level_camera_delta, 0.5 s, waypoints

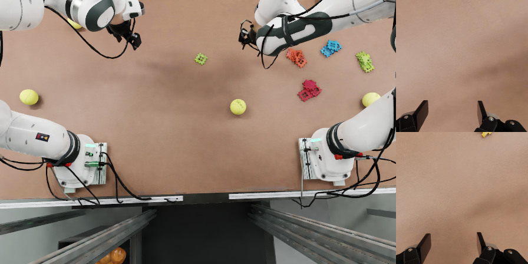R 232 965 585, -3 100 1, 88 3 -47, 69. L -292 906 580, -4 100 -1, 88 3 -47, 72. Camera 1052, 0 97 22, 100 0 0

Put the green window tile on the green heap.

R323515505499499497501 L405495498502503495499
